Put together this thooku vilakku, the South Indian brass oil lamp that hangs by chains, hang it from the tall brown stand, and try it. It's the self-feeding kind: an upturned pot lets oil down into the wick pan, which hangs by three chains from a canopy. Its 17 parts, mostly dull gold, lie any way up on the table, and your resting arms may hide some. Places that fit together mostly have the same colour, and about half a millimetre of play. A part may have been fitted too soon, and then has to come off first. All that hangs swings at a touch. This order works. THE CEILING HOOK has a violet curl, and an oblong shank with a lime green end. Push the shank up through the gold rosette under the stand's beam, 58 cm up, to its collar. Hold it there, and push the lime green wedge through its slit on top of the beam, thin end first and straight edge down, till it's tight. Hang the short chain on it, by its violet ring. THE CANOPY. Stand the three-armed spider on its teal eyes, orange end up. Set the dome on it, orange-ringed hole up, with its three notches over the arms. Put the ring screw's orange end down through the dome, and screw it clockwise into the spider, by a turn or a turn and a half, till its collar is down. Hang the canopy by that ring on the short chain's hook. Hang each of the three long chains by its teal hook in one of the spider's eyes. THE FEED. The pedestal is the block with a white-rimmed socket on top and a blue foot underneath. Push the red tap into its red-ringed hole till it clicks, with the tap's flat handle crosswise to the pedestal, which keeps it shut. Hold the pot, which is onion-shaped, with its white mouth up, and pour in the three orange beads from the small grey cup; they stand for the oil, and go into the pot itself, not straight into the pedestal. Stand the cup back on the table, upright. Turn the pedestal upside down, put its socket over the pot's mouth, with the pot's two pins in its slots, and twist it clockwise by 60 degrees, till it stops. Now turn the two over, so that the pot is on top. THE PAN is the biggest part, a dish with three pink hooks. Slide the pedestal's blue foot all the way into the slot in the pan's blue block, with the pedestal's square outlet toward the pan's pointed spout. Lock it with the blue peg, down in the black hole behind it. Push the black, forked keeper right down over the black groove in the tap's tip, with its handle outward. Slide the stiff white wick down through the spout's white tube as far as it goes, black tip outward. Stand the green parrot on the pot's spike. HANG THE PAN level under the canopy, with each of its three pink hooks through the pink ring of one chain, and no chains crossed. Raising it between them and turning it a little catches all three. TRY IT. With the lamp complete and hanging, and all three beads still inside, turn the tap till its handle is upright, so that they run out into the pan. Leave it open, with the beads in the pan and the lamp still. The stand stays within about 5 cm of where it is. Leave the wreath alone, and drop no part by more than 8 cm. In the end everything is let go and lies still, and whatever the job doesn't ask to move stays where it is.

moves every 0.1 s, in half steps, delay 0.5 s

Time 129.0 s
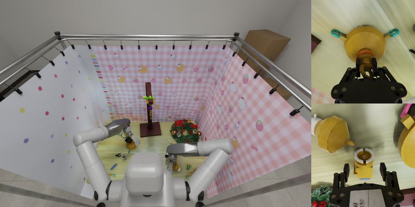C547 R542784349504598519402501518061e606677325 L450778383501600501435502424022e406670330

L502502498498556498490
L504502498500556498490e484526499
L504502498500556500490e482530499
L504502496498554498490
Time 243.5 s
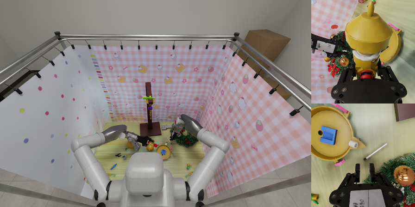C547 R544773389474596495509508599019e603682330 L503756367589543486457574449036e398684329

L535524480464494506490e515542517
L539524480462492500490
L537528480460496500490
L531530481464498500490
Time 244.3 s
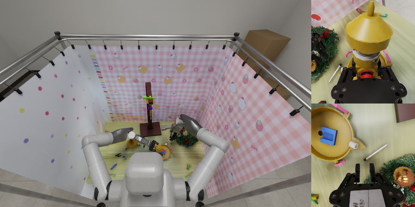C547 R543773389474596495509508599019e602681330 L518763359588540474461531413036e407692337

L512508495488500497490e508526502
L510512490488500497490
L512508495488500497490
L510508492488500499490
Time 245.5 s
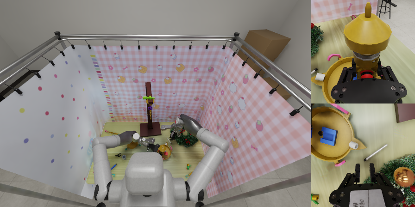C547 R543773389474596495509508599019e602681330 L525772355589527464463500407036e415706341

hold
hold
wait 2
L500516500
L500528500
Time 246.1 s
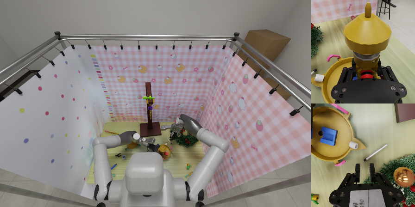C547 R543773389474596495509508599019e602681330 L525772355589527464463500407036e416707341

L498532496
L498520498
L500516500
L500516500500502500490
L498518498
L500518498
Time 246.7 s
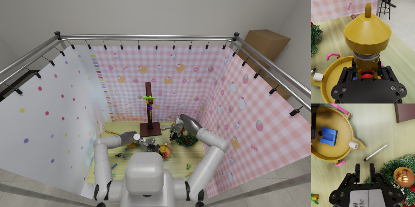C547 R543773389474596495509508599019e602681330 L526775355590526464463501407036e417709341

L500518498
L500518498
L498514500
L498508498
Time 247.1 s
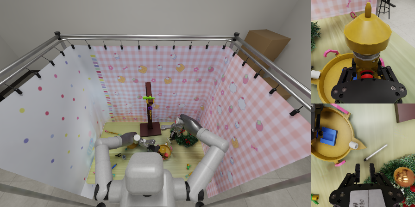C547 R543773389474596495509508599019e602681330 L526778355589526463462500408036e418711341

L498504500
hold
hold
hold
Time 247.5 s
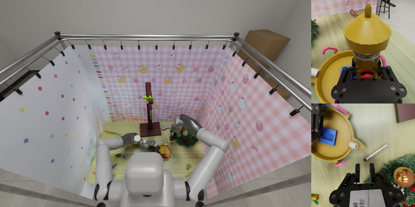C547 R543773389474596495509508599019e602681330 L526781355589526463462500408036e419713341

hold
L502504504
L504506510
L507504514
L507502518
L507502520
L507502520
L507502520
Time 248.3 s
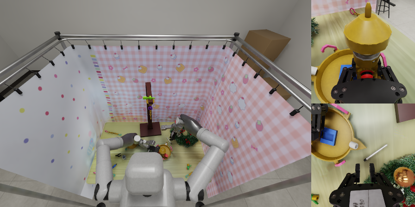C547 R543773389474596495509508599019e602681330 L526782355589526463461500408036e420714341

L507502520
L505502518
L505502516
L505502514
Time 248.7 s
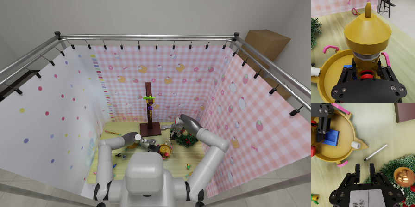C547 R543773389474596495509508599019e602681330 L527782358589526463461500408036e423715342

L505502514
L503502514
L503502514
L502502510
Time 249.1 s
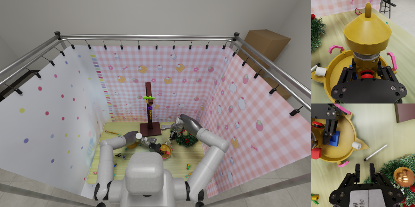C547 R543773389474596495509508599019e602681330 L529782362589526463461501408036e425716342

L500502506
hold
hold
L502502508
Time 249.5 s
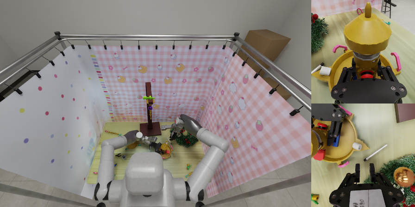C547 R543773389474596495509508599019e602681330 L530782364589526463461501408036e427717343

L503502512
L503502514
L503502512
L504502508
L502502504
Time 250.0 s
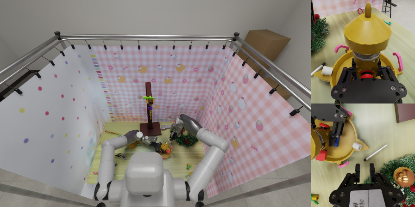C547 R543773389474596495509508599019e602681330 L530782365589526463461500408036e428717343

hold
hold
L494502502
L488502503500496500490
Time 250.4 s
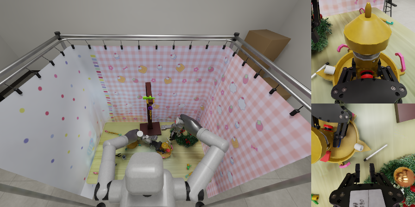C547 R543773389474596495509508599019e602681330 L531782367589526463461500408036e430718343

L484500505
L482500503500494502490
L488500503
L492500502
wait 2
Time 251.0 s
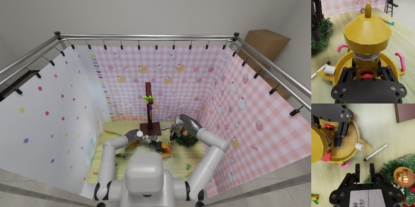C547 R543773389474596495509508599019e602681330 L530782367590525464463500407036e429718343

hold
hold
hold
hold
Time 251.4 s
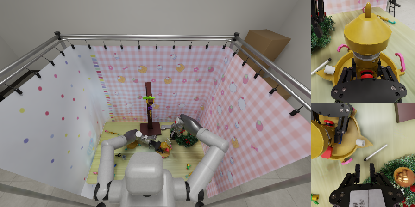C547 R543773389474596495509508599019e602681330 L528782368590526466465500406036e427717343

hold
L500500498500500500514
L500500498500500500512
L500500500500500500509
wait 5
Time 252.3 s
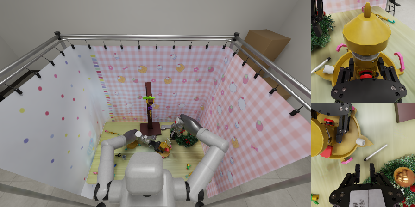C547 R543773389474596495509508599019e602681330 L528782368590526466465500406047e426717342

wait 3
R504508500498514496508 L476492509
R506516500496530492508 L451484520
R502520498496532492505 L441466525
R500520498498528492500 L445454522
R500514496498520494500 L461460512
R500512496496518494500 L476452505502500500486
R502512498498522494500 L480438499500500500486
R500514498498522494500 L478426503500500498491
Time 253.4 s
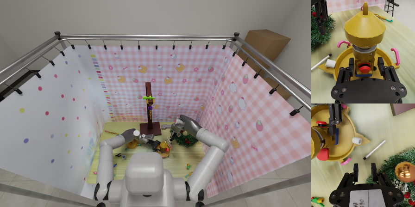C547 R544774389477597497523508597025e602681330 L522780370590526466464500407047e424715342

R500516496496522494500e492502508 L478426501
R504516498496524494500e490500508 L480426499
R506514500498522492500 L480426499
R502508500498512496500 L488454499
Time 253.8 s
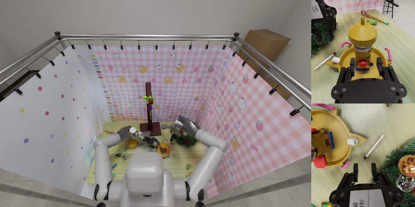C547 R545777390483598500540507591026e601683331 L515771372590527466465500406039e417709341

R498508498498510498500 L488460499
R502508500498516496500e486486507 L488458495
R500510498498514496500e482478509 L486452501
R508506502500510494500 L490460500
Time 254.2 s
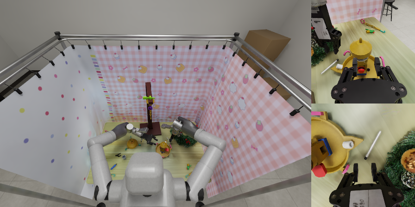C547 R545780389487599501555506583026e600685333 L511756372590526466465500406034e410701339

R504504502500508496500 L492470500
R502506500498508498500e486482505 L492476498
R500510498498516496500e478478509 L494486498
R510512502500522490500 L498494500
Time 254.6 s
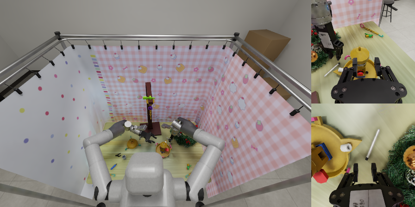C547 R545782389490599500564506577026e599685334 L509748372590526466465500406034e407696337

R508512500498520492500
R504514498496520494500
R504516498496522492500e473488513
R504516498498522492500e471486513
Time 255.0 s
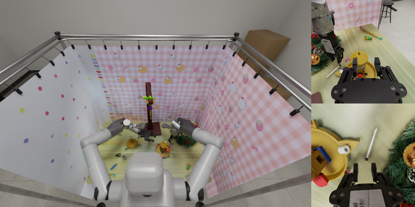C547 R545783389492600500570505571026e596683335 L507742372590526466465500406034e405693336

R506508502500512494500
R506502502
hold
hold
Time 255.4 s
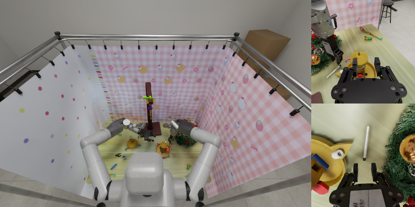C547 R546785390497600500581502559026e593681337 L507742372590526466465500406034e404692335

hold
L502502498e498500500
L508502492500502498500e500506500
L517502483498504496500e500516502
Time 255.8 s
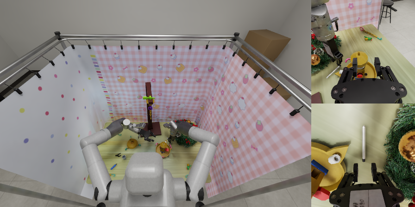C547 R547787390500600500585500553026e590680338 L507742371590526466465500406034e404693335

L527504471494506492500e502526502
L536504464492506490500e504536504
L542502456493508488500e506544502
L546496450493510484500e508552502
L549492444491510480500e510560500
L551488442489508477500e510566496
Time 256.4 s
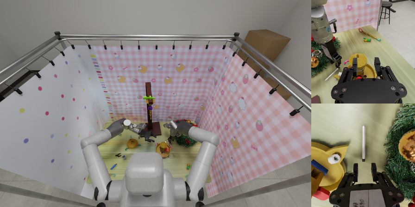C547 R547787390500600500585500553026e590680338 L509742370590524464463500407034e405695336

L549480442489508475500e510574492
L547472442489508473500e513580487
L542466448487504471500e513584479
L536460454487500469500e513588471
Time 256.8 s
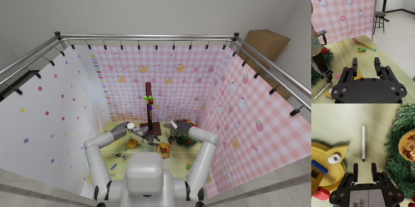C547 R547787390500600500585500553026e590680338 L516741362590515459458499409034e406702336

L528454461487498467500e514592463
L519448471488494465500e516592453
L509448482488490465500e517592443
L494450496487486467500e517590433
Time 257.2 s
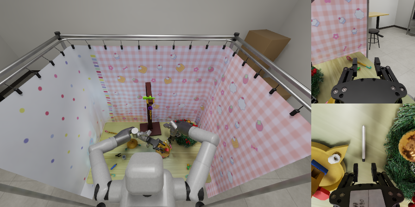C547 R547787390500600500585500553026e590680338 L526737350588495453453501412034e408719334

L482454509485480469500e515586423
L469462523485474469500e516580411
L457474532485470471500e518574403
L444486542485464477500e517566395
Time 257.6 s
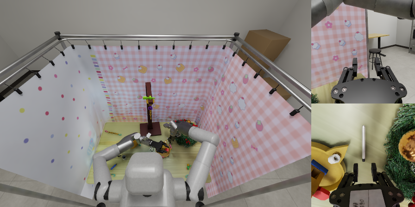C547 R547787390500600500585500553026e590680338 L531727343585472457456505410034e411736325

L432500547483460481500e517556387
L420516549483458485500e517544381
L410536548482456491500e519534377
L398550546480454497500e518522373
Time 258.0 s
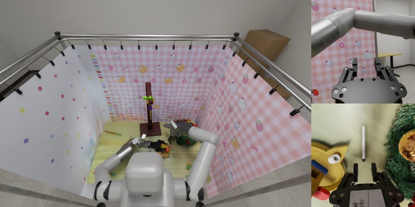C547 R547787390500600500585500553026e590680338 L527719346583451472471505404034e414752310

L390564539478452503500e518508371
L383578529478452509500e518496371
L379588515475454513500e518484373
L376594503475454519500e517472377
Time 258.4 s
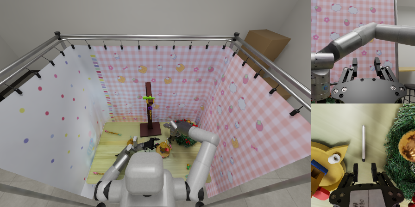C547 R547787390500600500585500553026e590680338 L513720355580440501499497400034e417763287

L374598486475458523500e517462383
L371598472473460527500e515454389
L374598460471462531500e515444395
L378590449473466533500e514438405
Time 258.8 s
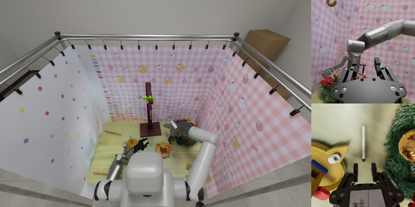C547 R547787390500600500585500553026e590680338 L490734362576446535531483407034e421764262

L383582439472470535500e514434413
L387574431472474535500e513432423
L393562427472478535500e513430433
L401552426473482533500e513432441
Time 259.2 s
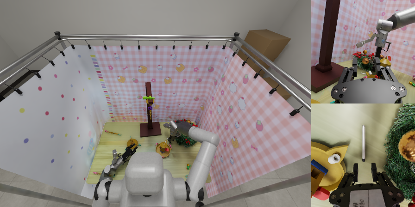C547 R547787390500600500585500553026e590680338 L465753359569468565560477424034e424756240

L411542428475484533500e510432450
L419534430479486531500e510436456
L429524435481490527500e510442464
L438518443481492525500e507450472
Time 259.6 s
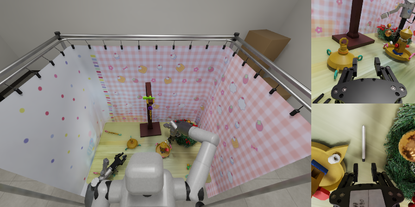C547 R547787390500600500585500553026e590680338 L442769347559498581579481442034e426744223

L450512452483494521500e505456478
L462508462487496515500e505464484
L473506473491498512500e502476490
L485502483496498508500e502486494
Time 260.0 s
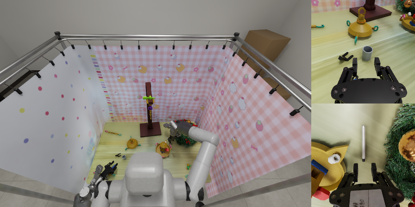C547 R547787390500600500585500553026e590680338 L424778333548524584588491453034e428731213

L492500494e502494496
hold
hold
hold
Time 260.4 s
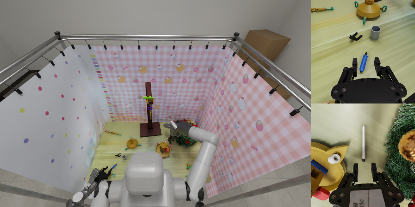C547 R547787390500600500585500553026e590680338 L415780324541539583590498456034e429723209

hold
L500516500
L500528500
L502530500
